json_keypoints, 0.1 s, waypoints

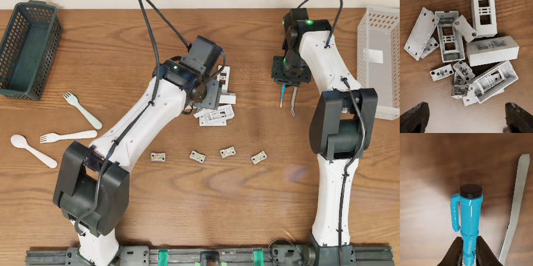R 478 -221 33, 0 0 -100, -17 -99 0, 12. L 396 22 136, 35 -17 -92, -25 -97 9, 62. Camera 26 34 899, 33 -1 -94, -1 -100 1
{"right": {"points": [478.0, -220.1, 152.6, 481.0, -205.0, 32.6, 475.6, -236.2, 32.7]}, "left": {"points": [353.5, 42.0, 246.6, 385.6, -18.1, 139.6, 405.9, 61.1, 132.6]}}

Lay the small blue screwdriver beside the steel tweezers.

{"right": {"points": [480.3, -223.4, 146.3, 484.0, -210.7, 26.4, 479.3, -235.0, 26.2]}, "left": {"points": [357.0, 36.7, 248.4, 388.5, -24.6, 142.1, 409.5, 53.6, 134.3]}}
